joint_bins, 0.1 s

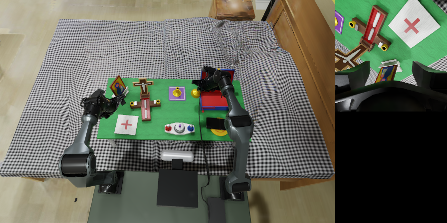R joints 9 131 -115 18 61 7, 524 -147 410, 31 30 -90, 2 95 33, 10. L joints 4 83 -60 -11 49 -31, 338 287 478, 44 -13 -89, -56 74 -38, 76. Camera -138 21 1347, 47 1 -88, 5 -100 2

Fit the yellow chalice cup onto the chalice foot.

129 125 133 135 124 131 11 126 132 126 121 127 124 228
